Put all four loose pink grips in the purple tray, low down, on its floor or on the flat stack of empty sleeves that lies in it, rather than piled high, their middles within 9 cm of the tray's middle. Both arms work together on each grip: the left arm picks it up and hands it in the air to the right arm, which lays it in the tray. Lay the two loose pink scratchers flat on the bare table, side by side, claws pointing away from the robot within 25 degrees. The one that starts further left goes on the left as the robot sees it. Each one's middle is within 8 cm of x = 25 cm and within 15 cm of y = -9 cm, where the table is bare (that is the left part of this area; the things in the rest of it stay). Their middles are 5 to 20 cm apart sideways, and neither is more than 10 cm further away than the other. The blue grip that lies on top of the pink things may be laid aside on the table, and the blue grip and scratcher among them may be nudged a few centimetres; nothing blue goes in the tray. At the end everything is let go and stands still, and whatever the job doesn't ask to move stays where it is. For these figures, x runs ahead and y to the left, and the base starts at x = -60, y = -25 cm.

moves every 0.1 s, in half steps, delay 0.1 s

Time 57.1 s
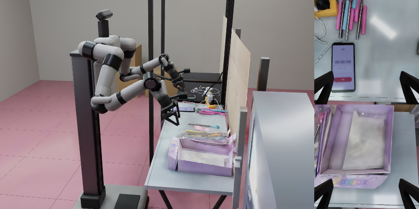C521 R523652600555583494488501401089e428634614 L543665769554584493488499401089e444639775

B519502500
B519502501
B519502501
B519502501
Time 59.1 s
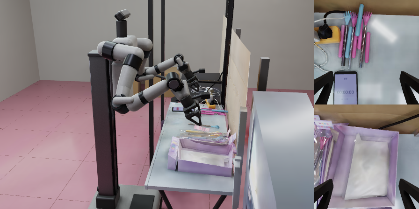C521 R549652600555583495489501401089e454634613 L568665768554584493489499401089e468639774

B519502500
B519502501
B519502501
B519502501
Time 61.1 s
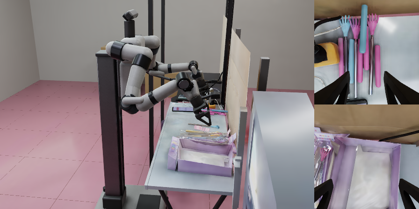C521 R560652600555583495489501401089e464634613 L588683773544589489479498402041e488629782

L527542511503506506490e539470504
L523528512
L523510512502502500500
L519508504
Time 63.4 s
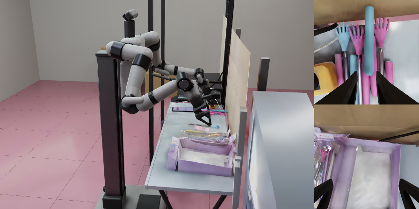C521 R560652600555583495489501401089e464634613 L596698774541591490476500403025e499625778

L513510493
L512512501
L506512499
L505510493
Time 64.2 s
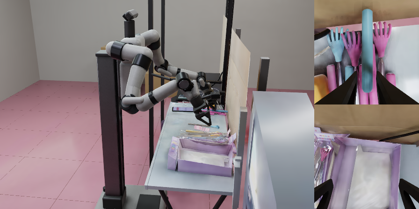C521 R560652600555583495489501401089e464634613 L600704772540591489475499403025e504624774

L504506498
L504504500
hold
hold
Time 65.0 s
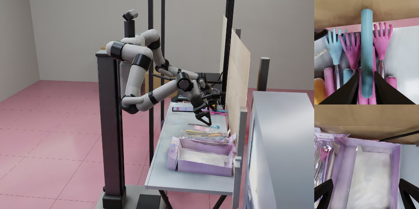C521 R560652600555583495489501401089e464634613 L600705772540591489475499403019e505624772

L498500500500500500493
L500498502500500500494
L500498502500500500495
L500498502500500500495
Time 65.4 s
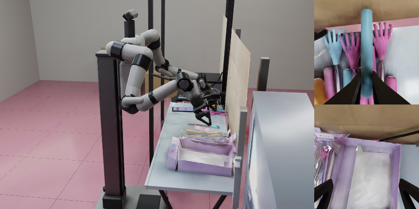C521 R560652600555583495489501401089e464634613 L600705772540591489475499403014e505624772

L500498502500500500506
hold
hold
hold
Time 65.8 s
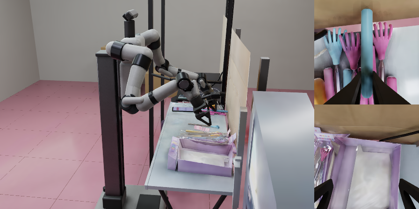C521 R560652600555583495489501401089e464634613 L600705772540591489475499403014e505624772

L500480500
L500462500
L489452477500496500500
L480452460502492502500
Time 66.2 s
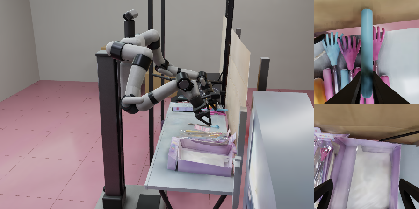C521 R560652600555583495489501401089e464634613 L601701770540591488474499403014e504624773

L469480437500492504500
L465506433500490504500
L464516429498492504500
L466514427496492504500
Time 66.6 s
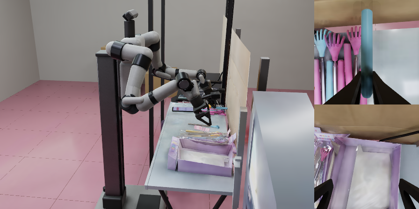C521 R560652600555583495489501401089e464634613 L596696759540591493480501402014e500630771

L470508431498490504500
L472506431496492504500
L473520439496494502500
L479526456498494502500e479534440
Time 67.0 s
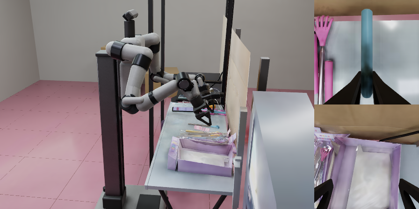C521 R560652600555583495489501401089e464634613 L590698745539592494485500401014e497638762

L482526466500494502500e481530440
L484520464496496502500
L492518479
L498518498
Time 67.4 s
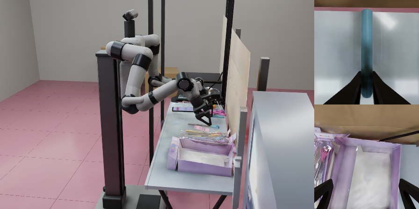C521 R560652600555583495489501401089e464634613 L588703739538592494487499401014e494643753

L498518500e496506480
L498516500e495506476
L495516492
L498514498
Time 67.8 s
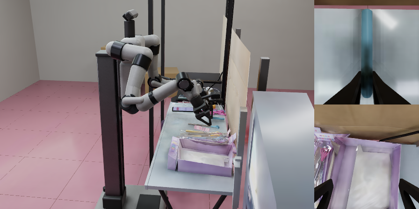C521 R560652600555583495489501401089e464634613 L588706738538592495487501401014e493643750

L498516500
L498512500
L500506498
hold
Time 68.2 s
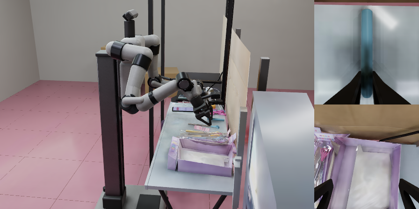C521 R560652600555583495489501401089e464634613 L588708739538592496487500401014e493644750

L498502498498500502514
L496502498498500502508
Le497502490
Le497502490
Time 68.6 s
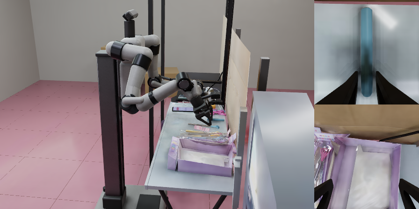C521 R560652600555583495489501401089e464634613 L588708739538592495487500401023e493644750

hold
hold
hold
hold
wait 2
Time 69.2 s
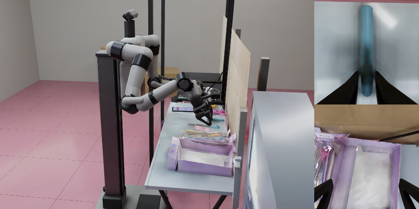C521 R560652600555583495489501401089e464634613 L587709739537593495487500401022e493644749

hold
hold
hold
L500468502
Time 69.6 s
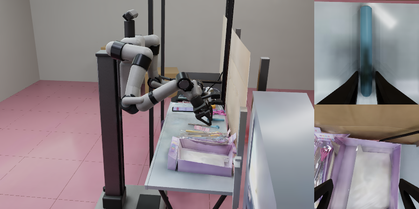C521 R560652600555583495489501401089e464634613 L587709738537593495487500401022e493644749

L500434502
L491436525
L477452549502504500500
L463472564503504506500
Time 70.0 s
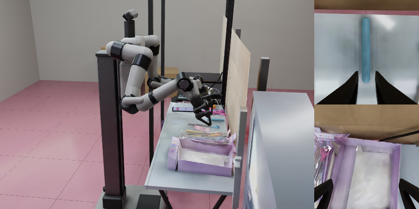C521 R560652600555583495489501401089e464634613 L587697740539592494487499401022e491644751

L459488563503506506500
L460494561502506504500
L459494565503506506500
L473498543500504504500
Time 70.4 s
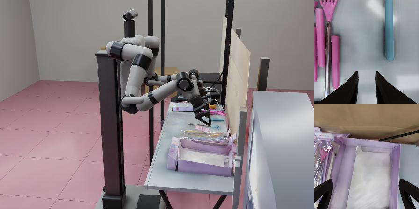C521 R559652600555583495489501401089e464634613 L579694753535593493484499401022e486643762

L474496541500506504500
L467494548500508504500
L461492569504506504500
L473496543
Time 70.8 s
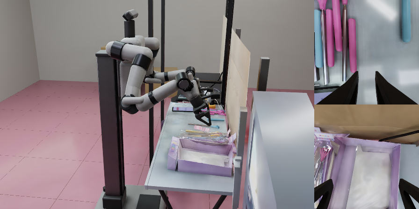C521 R559652600555583495489501401089e464634613 L573693763533594493480499402022e481640771

L475504533500506502500e479474545
L476506537498508502500e477470549
L474506557504504504500
L481504542
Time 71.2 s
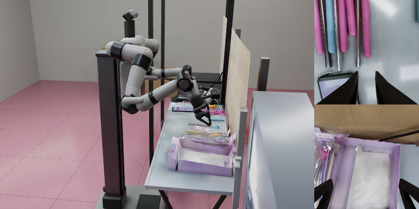C521 R560652600555583495489501401089e464634613 L567694771530595491477498403022e476636779

L487504524502504502500
L495510507
L506514495
L505518491
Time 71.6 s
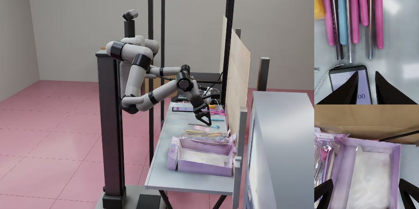C521 R560652600555583495489501401089e464634613 L565695775529595492476500403022e474634782

L506514497e507490507
L510510499e509488509
L508510499
L508510503
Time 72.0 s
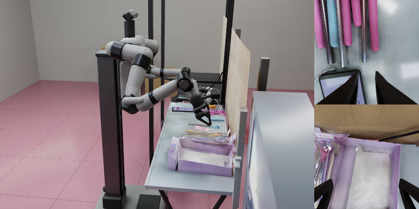C521 R560652600555583495489501401089e464634613 L565699773529595491475498403022e475634783

L508506501
L506500503
L507496505
L507496505
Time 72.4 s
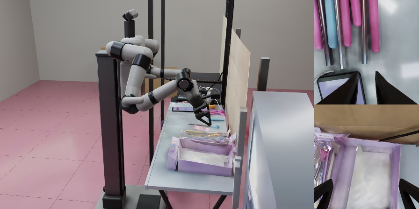C521 R560652600555583495489501401089e464634613 L565700773528595491475498403022e476634783

L507496505
L505498506
hold
hold
hold
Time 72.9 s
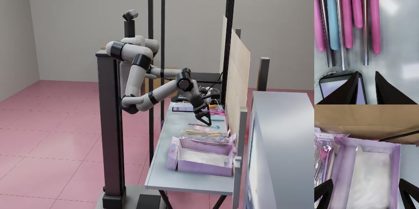C521 R560652600555583495489501401089e464634613 L566700774529595492475499403022e476634783

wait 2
L504508502500498500500
L508514501500496500500
L506508501
L508506495
L508508497
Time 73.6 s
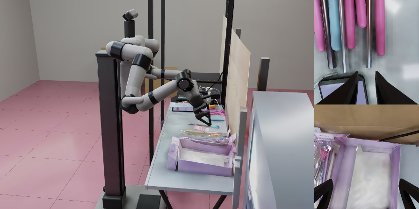C521 R560652600555583495489501401089e464634613 L567702775529595493477500403022e477634782

L506512495
L508510495
L508510495
L506504497
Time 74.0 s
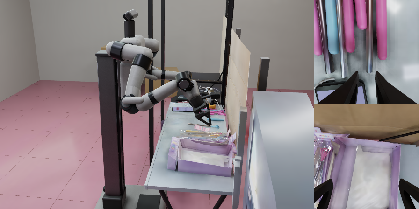C521 R560652600555583495489501401089e464634613 L568705775529595493477500403022e478634781

L504500496
L502498496
L502498496
L502498498
L502498496
L502498498
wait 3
L500498498
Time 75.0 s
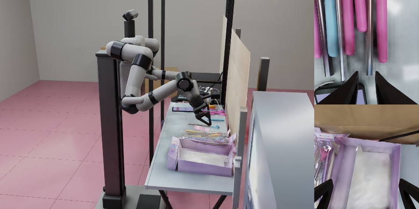C521 R560652600555583495489501401089e464634613 L568706774530595493477500403022e478634781

L500498496
L500500496
L500504496
L502508498
L504510500
L504510500
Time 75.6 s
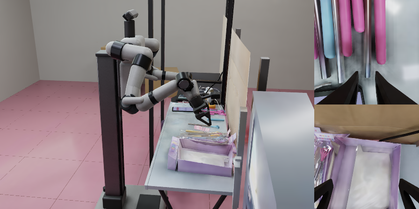C521 R560652600555583495489501401089e464634613 L568707774529595493477500403022e479635780

L504510498
L502508498
L502504500
hold
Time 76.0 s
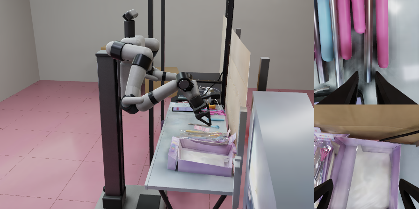C521 R560652600555583495489501401089e464634613 L569709774529595493477500403022e479635780

hold
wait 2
L500500496498500500495
L500500496498500500495
L498500496500500500492
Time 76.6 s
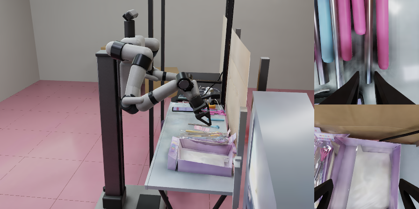C521 R560652600555583495489501401089e464634613 L569709774530595493477500403019e480635780

L500500496500500500493
L500498498500500500494
L498498500500500500495
L498498502500500500495
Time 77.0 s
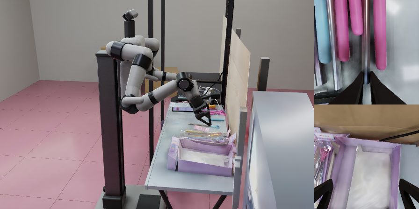C521 R560652600555583495489501401089e464634613 L569709773529595492477499403009e480635779

L500498502500500500495
L500498502500500500495
L500498502500500500495
L500498500500500500506
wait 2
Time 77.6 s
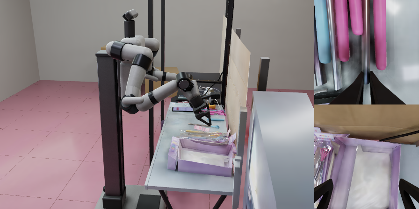C521 R560652600555583495489501401089e464634613 L569709773529595492477499403008e480635779

hold
L500480500
L500462500
L491436491
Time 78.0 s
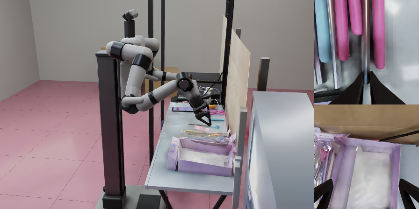C521 R560652600555583495489501401089e464634613 L569707772529595492477499403008e479635779

L480422484
L462452466502496500500
L449490453
L439512442496494504500
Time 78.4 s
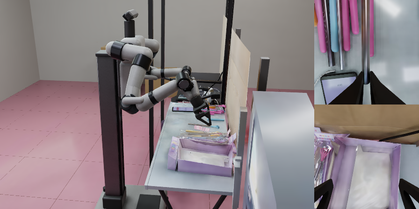C521 R560652600555583495489501401089e464634613 L566694769532595494478501402008e475637779

L441508442496494504500
L448502445
L450502449500494500500
L446506450500494502500
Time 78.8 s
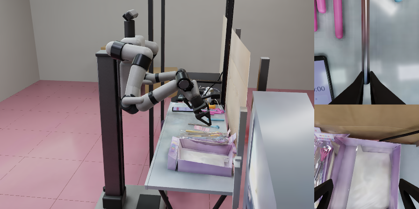C521 R560652600555583495489501401089e464634613 L555696757530595494481499402008e466644770

L444506444500494502500
L446504448
L446504450500494500500
L446504452
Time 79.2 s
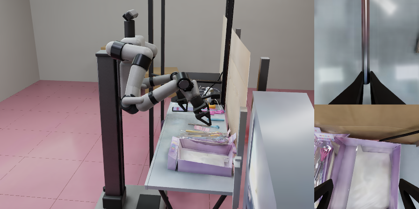C521 R560652600555583495489501401089e464634613 L545697746531595494484499401008e456648760

L446504450500494502500
L469502471
L478516482
L480526486
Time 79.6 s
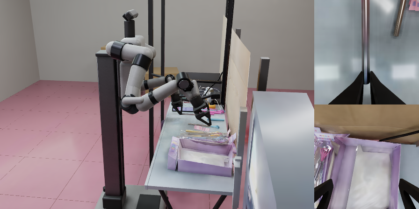C521 R560652600555583495489501401089e464634613 L536698737530595494486498401008e448650752

L476530479
L479526488502498502500e475498471
L490520497e483500472
L495518492
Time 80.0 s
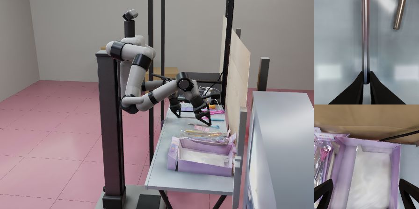C521 R560652600555583495489501401089e464634613 L533703735530595497487501401008e445649750

L500516496
L500516498
L500512498
L500512498
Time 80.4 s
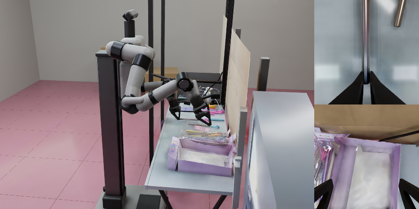C521 R560652600555583495489501401089e464634613 L533706734530595496488500401008e444649748

L500514498e496500486
L500510498e496500484
L499504494
L499502494
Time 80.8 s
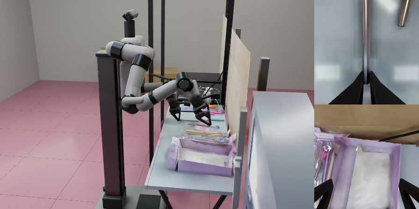C521 R560652600555583495489501401089e464634613 L533708735530595496487500401008e443650747

L500502498500498500514
L500500498500498500512
L498500498500500500508
hold
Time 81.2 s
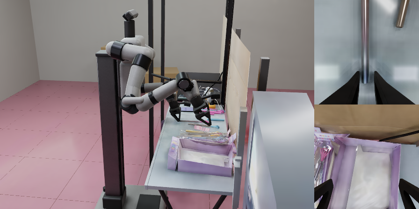C521 R560652600555583495489501401089e464634613 L533708734531595496488500401019e443650746

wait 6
L500470500
L500440500
L521430528
L539440564502504500500
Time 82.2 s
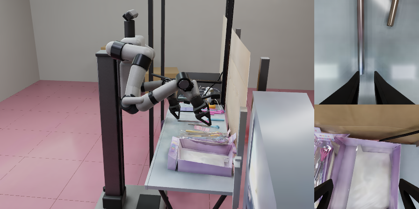C521 R560652600555583495489501401089e464634613 L532702734530595494488497401019e444649748

L549458579506504497500
L543480564502506498500
L534492557
L535492561500504502500
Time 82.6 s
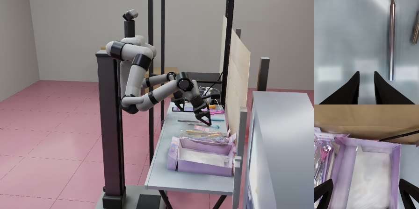C521 R560652600555583495489501401089e464634613 L541695748531595495486499401019e452648759

L543488560500506500500
L543486560
L541486560
L541488560500504500500
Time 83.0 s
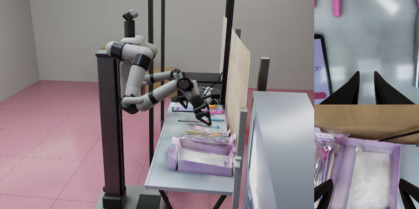C521 R560652600555583495489501401089e464634613 L548695760530595495484499401019e459644770

L541488560
L541486560500506498500
L541486562e535450559
L539486564
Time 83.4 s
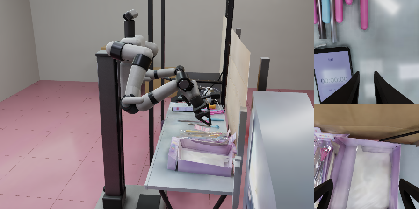C521 R560652600555583495489501401089e464634613 L555694771530595493481498402019e465638779

L541492558502504500500
L539500546
L532504535
L525502527
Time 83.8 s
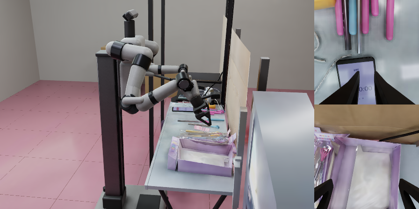C521 R560652600555583495489501401089e464634613 L562695782530595492479498402019e471630787

L520498518
L513502509e513484511
L508508499e511488507
L506510499
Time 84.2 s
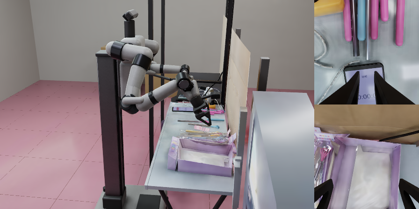C521 R560652600555583495489501401089e464634613 L565696784530595492479499402019e475628789

L510508499
L510506499
L510506501
L508506501
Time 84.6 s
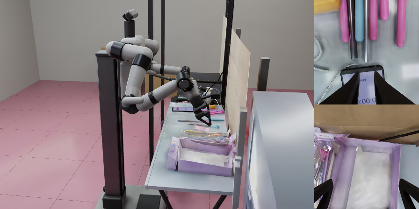C521 R560652600555583495489501401089e464634613 L565699784529595492478498402019e476627789

L506502501
L506496503
L506494501
L506494501
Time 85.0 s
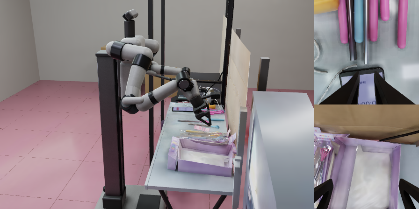C521 R560652600555583495489501401089e464634613 L566700783529595492478498402019e476627789

L506496501
L504496502
hold
hold
